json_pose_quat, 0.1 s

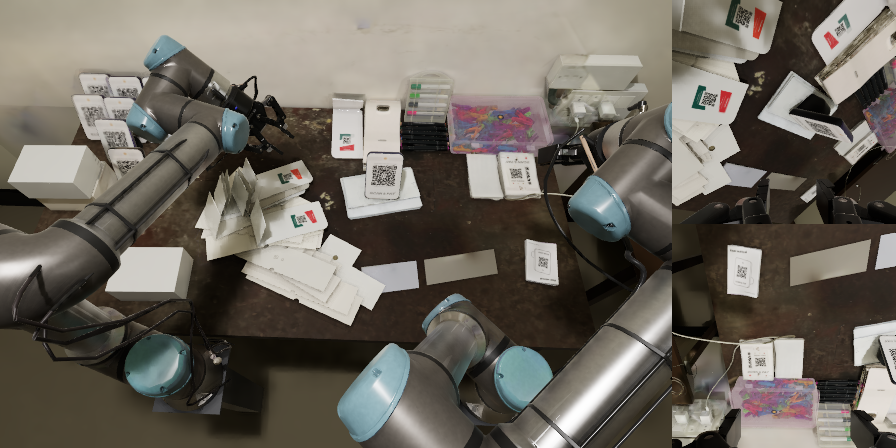R 368 -421 423, 48 -3 -88, 1 100 -2, 87. L 493 147 301, -9 -68 -73, 71 -55 43, 41. Camera -107 -8 1055, 46 3 -89, 4 -100 -1
{"right": {"position": [0.368, -0.421, 0.423], "rotation": [0.249, 0.004, 0.968, -0.012], "gripper": 0.087}, "left": {"position": [0.493, 0.147, 0.301], "rotation": [0.323, 0.862, 0.346, -0.180], "gripper": 0.041}}

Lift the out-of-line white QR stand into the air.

{"left": {"position": [0.406, 0.210, 0.298], "rotation": [0.417, 0.883, 0.205, -0.068]}}
